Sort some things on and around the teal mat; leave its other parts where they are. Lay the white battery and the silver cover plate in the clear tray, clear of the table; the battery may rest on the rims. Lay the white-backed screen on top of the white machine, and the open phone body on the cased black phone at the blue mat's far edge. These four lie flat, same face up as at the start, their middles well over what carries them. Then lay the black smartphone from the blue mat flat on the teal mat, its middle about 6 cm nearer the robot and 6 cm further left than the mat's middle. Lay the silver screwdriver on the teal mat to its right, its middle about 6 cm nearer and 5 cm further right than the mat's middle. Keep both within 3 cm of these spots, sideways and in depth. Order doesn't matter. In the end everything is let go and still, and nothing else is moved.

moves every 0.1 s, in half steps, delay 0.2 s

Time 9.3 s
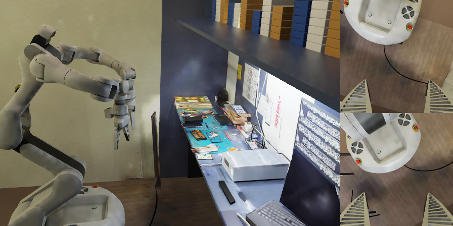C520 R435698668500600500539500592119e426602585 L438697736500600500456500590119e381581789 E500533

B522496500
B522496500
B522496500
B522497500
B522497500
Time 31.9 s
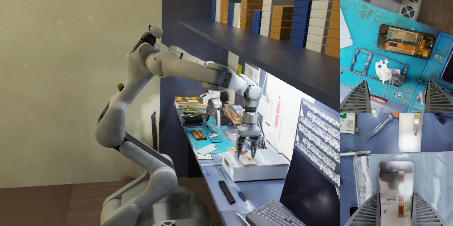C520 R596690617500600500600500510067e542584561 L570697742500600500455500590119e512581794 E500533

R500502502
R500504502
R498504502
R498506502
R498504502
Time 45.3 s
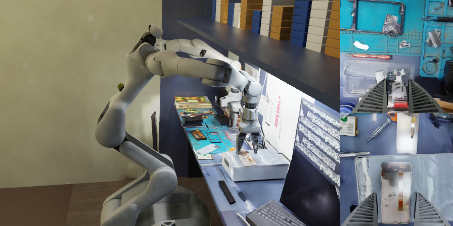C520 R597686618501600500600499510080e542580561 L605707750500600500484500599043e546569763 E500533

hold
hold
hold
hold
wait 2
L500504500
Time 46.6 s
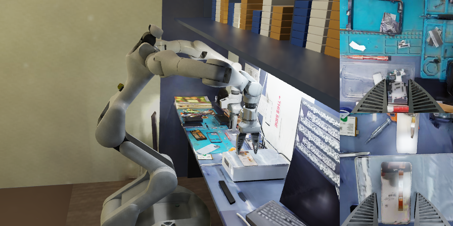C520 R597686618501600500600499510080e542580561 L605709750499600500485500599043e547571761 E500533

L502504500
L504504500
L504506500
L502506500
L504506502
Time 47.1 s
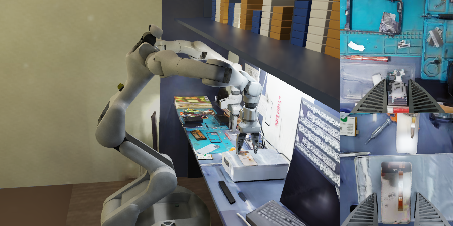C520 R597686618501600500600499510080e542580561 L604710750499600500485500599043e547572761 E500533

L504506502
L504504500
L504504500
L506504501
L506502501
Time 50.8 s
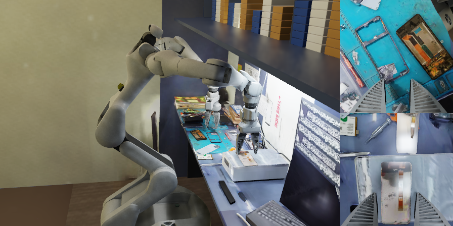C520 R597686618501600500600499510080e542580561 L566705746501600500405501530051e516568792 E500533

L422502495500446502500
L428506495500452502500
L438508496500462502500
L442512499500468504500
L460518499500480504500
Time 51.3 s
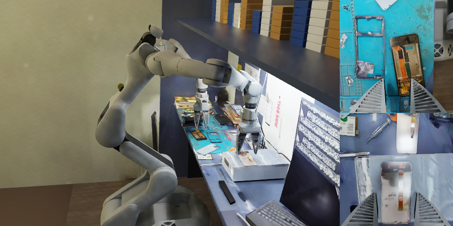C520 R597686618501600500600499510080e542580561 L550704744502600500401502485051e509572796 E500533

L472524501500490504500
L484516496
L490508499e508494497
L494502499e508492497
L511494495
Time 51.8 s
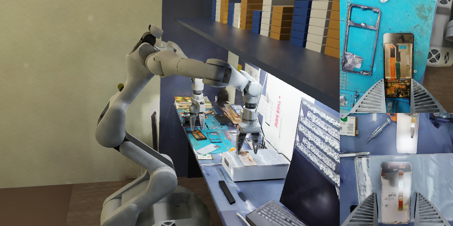C520 R597686618501600500600499510080e542580561 L543708745500600500403500474051e507575797 E500533

L505498493
L501500492
L497502496
L496502498
hold
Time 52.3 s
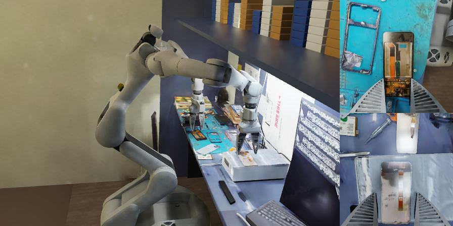C520 R597686618501600500600499510080e542580561 L545707745501600500403501475051e508574797 E500533

hold
hold
L500506500500500500523
L500514498500500500523
L500518498502500500512
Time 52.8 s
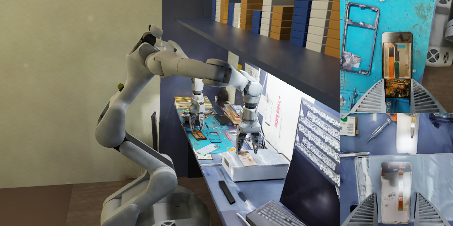C520 R597686618501600500600499510080e542580561 L545708745501600500403501475062e508574796 E500533

L500516498
L498514502
L498514504e513492495
L500510502e513488494
L516498500
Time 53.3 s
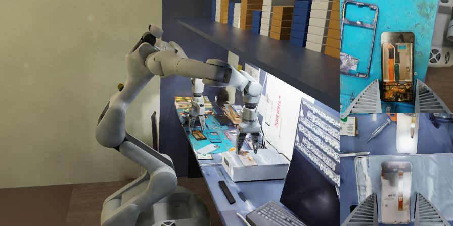C520 R597686618501600500600499510080e542580561 L542712744499600500403499474073e510575796 E500533

L508500501
hold
hold
hold
L502500500500500500471
L502500500500500500471
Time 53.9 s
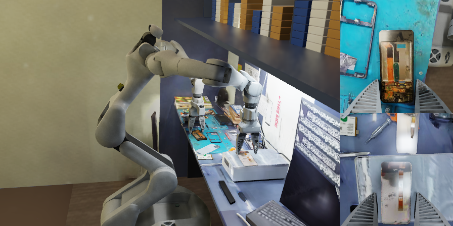C520 R597686618501600500600499510080e542580561 L544712744500600500403500475067e512574795 E500533

L502500500500500500485
L500500500500500500485
L500500500500500500485
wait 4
L500488500
L500474500
L503458508
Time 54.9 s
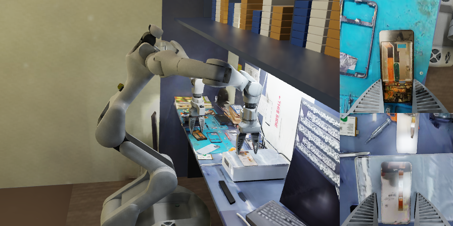C520 R597686618501600500600499510080e542580561 L545711744501600500403501475060e511573795 E500533

L510448517500500500490
L535458545500502500490
L557472565e479460506
L579480582500504498490e486464502
L600478591501506494490
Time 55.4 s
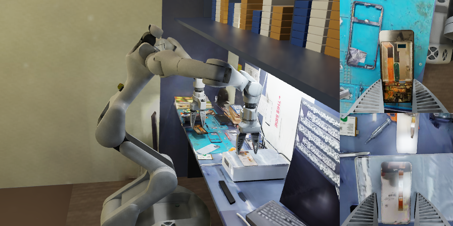C520 R597686618501600500600499510080e542580561 L547704751497600500403497476060e507568797 E500533

L591486594
L583492595500504498490
L581494597500506500490
L579492596500506500490
L579494596
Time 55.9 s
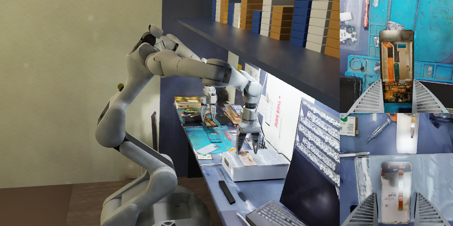C520 R597686618501600500600499510080e542580561 L572700778500600499402500481060e509563795 E500533

L573498594500506500490
L563500580500506502490
L554500569
L544502554500504502490
L535506545
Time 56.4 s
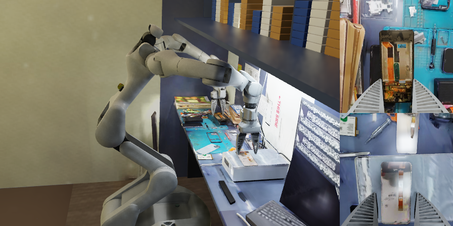C520 R597686618501600500600499510080e542580561 L589698798501600500401501484060e518563791 E500533

L521512527
L508518513
L500512502
L498506498
hold
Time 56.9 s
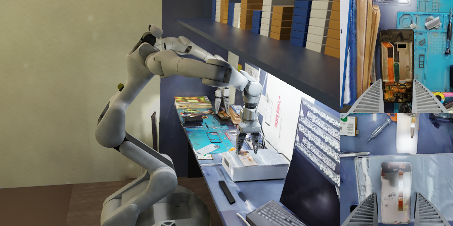C520 R597686618501600500600499510080e542580561 L594700805500600500401500486060e525567787 E500533

hold
hold
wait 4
L500502500
L498504500
L498506500
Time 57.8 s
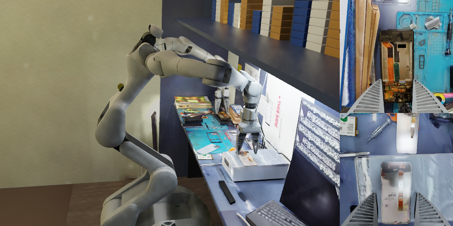C520 R597686618501600500600499510080e542580561 L594700805500600500401500486060e525567787 E500533

L498506500
L500506500
L502506498
L502508498
L502506500
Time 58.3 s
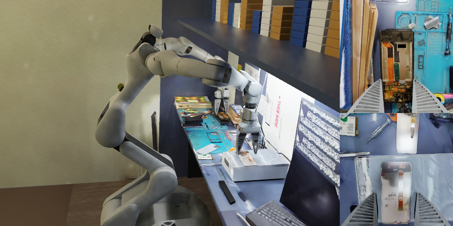C520 R597686618501600500600499510080e542580561 L594702804500600500401500486060e526568786 E500533

L502504500
L502504500
L502506500e509496493
L502506500e509496493
L510498501
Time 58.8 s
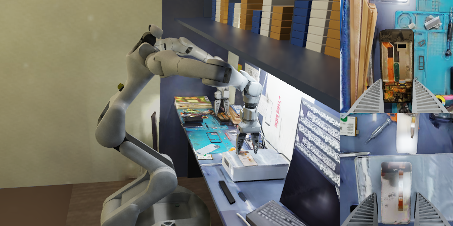C520 R597686618501600500600499510080e542580561 L592704804499600499401499486060e526568786 E500533

L506500501
L504502500
L504502500
hold
hold
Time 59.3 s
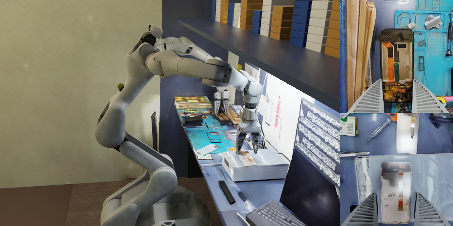C520 R597686618501600500600499510080e542580561 L594703804500600500401500486060e527568786 E500533

hold
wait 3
L500500502500502500514
L500500502500502500513
L500502502500500500510
L498502502
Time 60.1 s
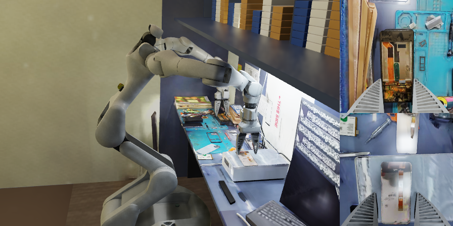C520 R597686618501600500600499510080e542580561 L594703804500600499401500487070e527567786 E500533

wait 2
L500486500
L500474500
L488468499500510500500
L475470493500522500500
L462480479498534500500
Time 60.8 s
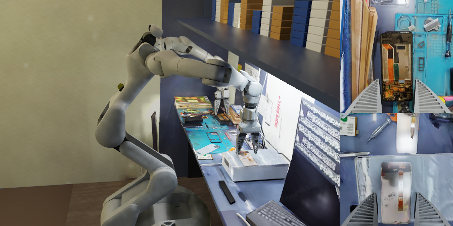C520 R597686618501600500600499510080e542580561 L592700803500600499400500492071e523565788 E500533

L453490474498542500500
L443498469496550500500
L442498465494556499500
L438500462494558499500
L436500460496558500500
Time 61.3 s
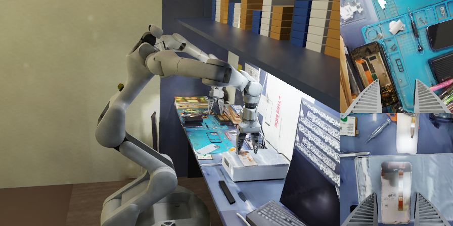C520 R597686618501600500600499510080e542580561 L579699798499600498404499529071e514562793 E500533

L436500460496558502500
L436500460496560502500e469492510
L434502462496560502500
L444494461496558500500
L440498462496558502500
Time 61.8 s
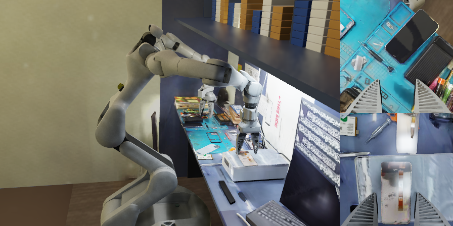C520 R597686618501600500600499510080e542580561 L562701789495600497433499574071e504562797 E500533

L436502462496558503500
L442502467498550504500
L447504469498544502500
L459506475498538502500e490494501
L464510478498532502500e500490498
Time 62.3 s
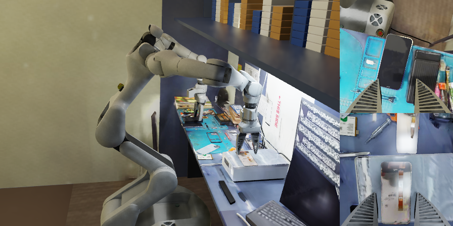C520 R597686618501600500600499510080e542580561 L545702780491600498478500597071e498562799 E500533

L495508491500518498500
L503516494500506498500
L502514500
L500506500
hold
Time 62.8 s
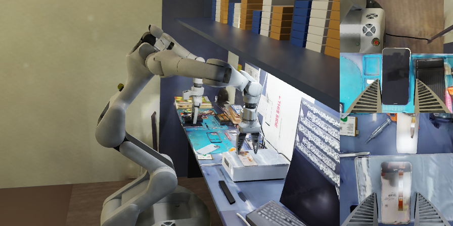C520 R597686618501600500600499510080e542580561 L542705778491600499489500599071e497562799 E500533

L504500502
L504500502
L504500502
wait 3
L500508500500502500500
L496514498500504500500
L495512493
L497512492498504500500
L497516492498506500500e521492494
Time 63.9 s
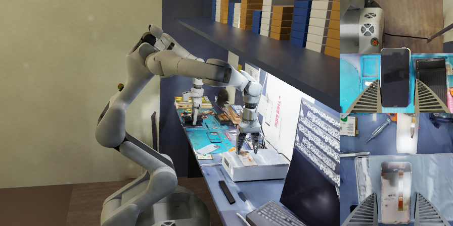C520 R597686618501600500600499510080e542580561 L541707778491600499490500600071e499562798 E500533

L497510494e521490492
L508502499
L508506499
L500514500
L498516500
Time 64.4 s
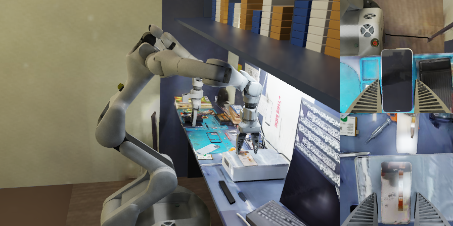C520 R597686618501600500600499510080e542580561 L541710777492600499493501600071e501561798 E500533

L500508500
hold
hold
hold
L500502502502500500481
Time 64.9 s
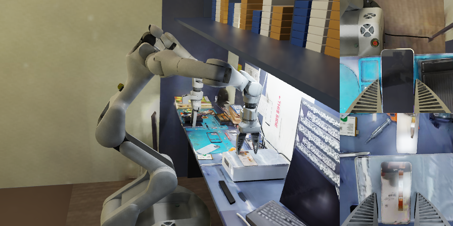C520 R597686618501600500600499510080e542580561 L541712777491600499493501600071e502562797 E500533

L500502502502500500481
L500500500500500500487
L500500500500500500488
L500500500500500500488
L500488500
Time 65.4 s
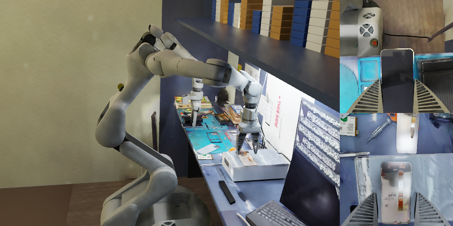C520 R597686618501600500600499510080e542580561 L541712777492600499493500600065e502561797 E500533

L500474500
L498466484500488502490
L500464468498478502490
L509476457498466500490
L512488447500456498490
L510496437500448498490
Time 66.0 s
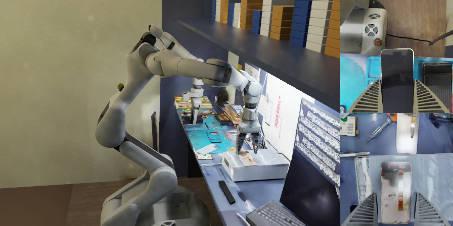C520 R597686618501600500600499510080e542580561 L542705771491600498474500597065e499561798 E500533

L509498429500444500490
L507500428500442500490
L505502428500442500490
L505502426498440502490
L503502428500440502490
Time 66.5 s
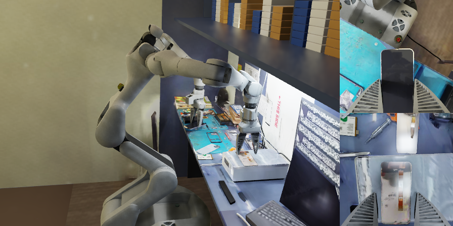C520 R597686618501600500600499510080e542580561 L545705755494600494434501575065e499563798 E500533

L501504430500442502490
L497504429500444502490
L495506439502450502490e563498476
L490508446502454504490e561504475
L495510457502464502490
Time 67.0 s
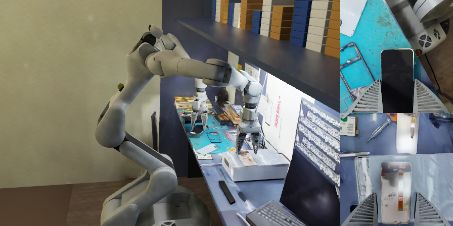C520 R597686618501600500600499510080e542580561 L548704736499600491404501527065e509564795 E500533

L490514465502472502490
L485522478500484504490
L485528490500492504490
L491516495
L494506497
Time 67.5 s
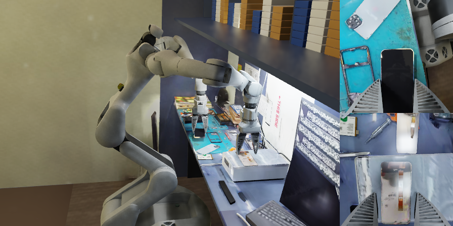C520 R597686618501600500600499510080e542580561 L548707730500600491400500509065e517567792 E500533

L496502498
hold
hold
hold
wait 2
L498502500
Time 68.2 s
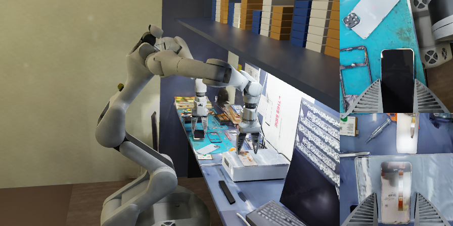C520 R597686618501600500600499510080e542580561 L547708730499600491400500509065e518568791 E500533

L498504500
L500506500
L500506500
L500506500
L498506498
L498506498
L498506498
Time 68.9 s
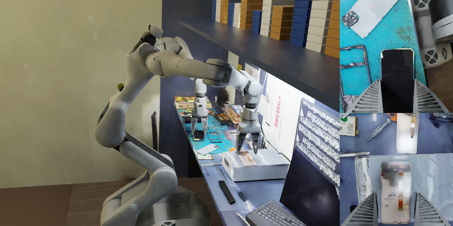C520 R597686618501600500600499510080e542580561 L547710730499600491400500508065e519569791 E500533

L500506498
L500506496
L500504496
L498504496
L498504496
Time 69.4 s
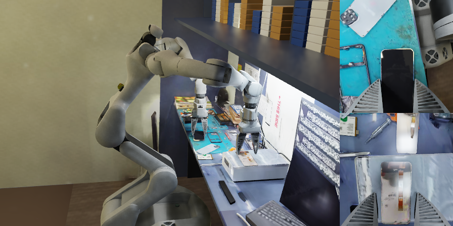C520 R597686618501600500600499510080e542580561 L547711730499600492400500508065e519569791 E500533

L498504496
L498502496
L499500494
L501500494
L498500496
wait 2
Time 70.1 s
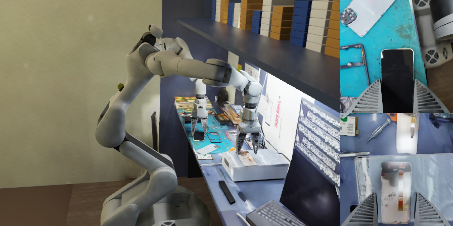C520 R597686618501600500600499510080e542580561 L547711730499600491400500508065e520570791 E500533

hold
L500500500500502500525
L500500500500502500525
L502500500500500500516
hold
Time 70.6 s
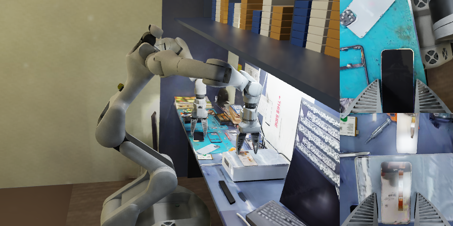C520 R597686618501600500600499510080e542580561 L547711730499600491400500509087e519570791 E500533

hold
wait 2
L500488500
L500476500
L502468480
L502466464502498498500
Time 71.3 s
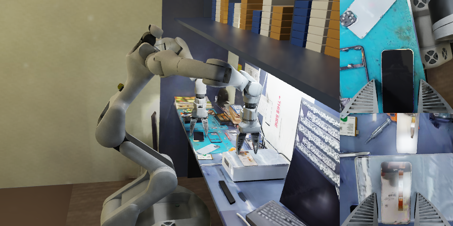C520 R597686618501600500600499510080e542580561 L547708729499600490400500509088e522569789 E500533

L502482438504498498500
L496500419506496501500
L486510402506498503500
L481514391506498503500
L482516385508498503500
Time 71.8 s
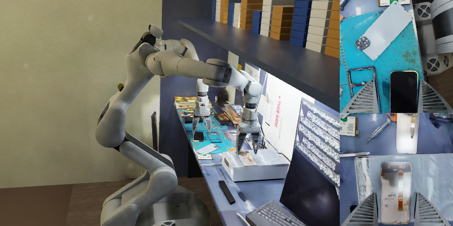C520 R597686618501600500600499510080e542580561 L550703711501600492400502505088e532572779 E500533

L478518382507498505500e592508356
L506504372506498499500e582492343
L517498361505498495500e562498338
L513500377505498495500
L507500396
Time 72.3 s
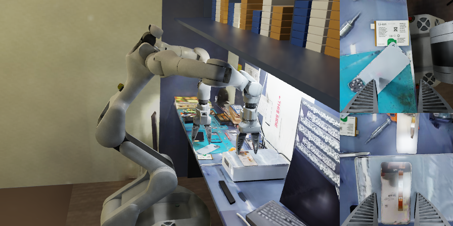C520 R597686618501600500600499510080e542580561 L548706682499600497400499501088e550579752 E500533

L502504418502500498500
L500506434e505470410
L499512458502500500500e500464432
L509510473
L503508490
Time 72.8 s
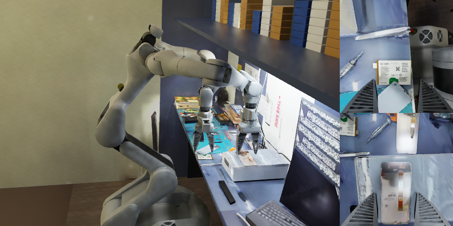C520 R597686618501600500600499510080e542580561 L548707663500600500400500499088e554577727 E500533

L502504496e499490492
Le500490496
hold
hold
hold
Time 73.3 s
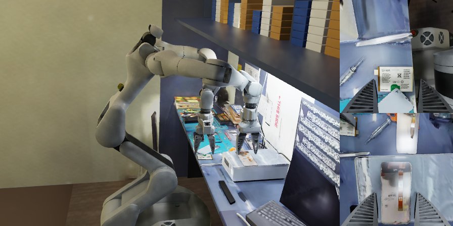C520 R597686618501600500600499510080e542580561 L549708662500600500400500500088e554575723 E500533

L502506502
L504514500
L506520501e498484482
L502522498e497476475
L511508493
L506506497
